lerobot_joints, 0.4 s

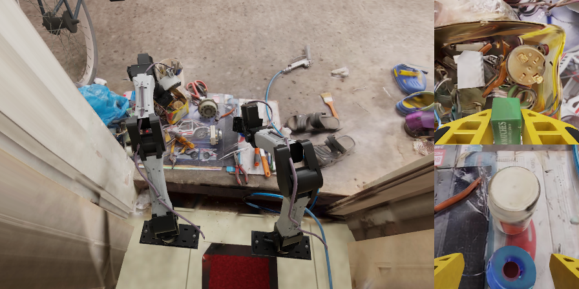R joints 21 110 66 -1 11 13, 476 -55 76, 72 6 -69, 6 -100 -3, 66. L joints 16 141 140 -72 17 56, 532 299 122, 35 -19 -92, -66 -74 -9, 18. Camera -132 33 924, 50 3 -87, 9 -100 2
{"right_j1.pos": 20.7, "right_j2.pos": 109.9, "right_j3.pos": 66.2, "right_j4.pos": -1.3, "right_j5.pos": 11.5, "right_j6.pos": 13.0, "right_grip.pos": 70, "left_j1.pos": 15.6, "left_j2.pos": 140.8, "left_j3.pos": 140.0, "left_j4.pos": -72.4, "left_j5.pos": 16.7, "left_j6.pos": 55.7, "left_grip.pos": 20}

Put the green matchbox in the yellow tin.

{"right_j1.pos": 20.6, "right_j2.pos": 111.7, "right_j3.pos": 65.3, "right_j4.pos": 0.3, "right_j5.pos": 11.9, "right_j6.pos": 13.1, "right_grip.pos": 71, "left_j1.pos": 15.1, "left_j2.pos": 139.5, "left_j3.pos": 134.8, "left_j4.pos": -68.1, "left_j5.pos": 18.7, "left_j6.pos": 54.8, "left_grip.pos": 0}
